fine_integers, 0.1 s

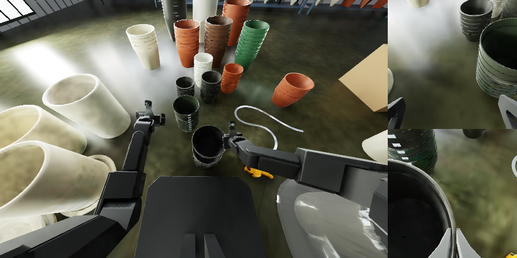R 501 -154 405, 68 16 -72, 23 -97 0, 6. L 612 266 466, 85 7 -52, 0 -99 -14, 99. Base. Camera 218 24 973, 50 1 -86, 1 -100 -1
50123,-15362,40504,-28128,-3275,-11421,587,61204,26573,46623,-26335,1057,-14728,9946,0,0,0

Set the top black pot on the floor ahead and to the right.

50247,-15535,40746,-28109,-3329,-11498,0,61190,26571,46618,-26334,1058,-14730,9923,-31,-14,-1
